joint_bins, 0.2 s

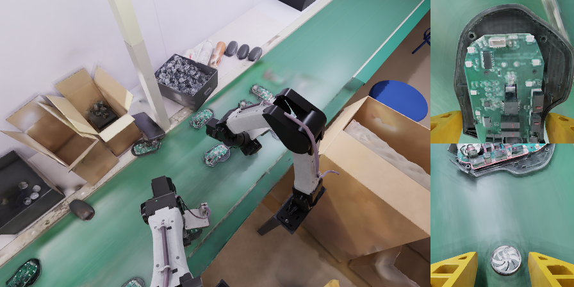R joints 6 113 61 -55 39 116, 274 -303 23, -15 -64 -75, -97 24 -1, 39. L joints -26 94 55 -55 0 94, 232 121 52, -4 3 -100, -87 50 5, 65. Camera 80 115 811, 33 -34 -88, -72 -70 0

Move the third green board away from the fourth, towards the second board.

128 128 128 128 128 128 109 113 141 143 126 128 142 164
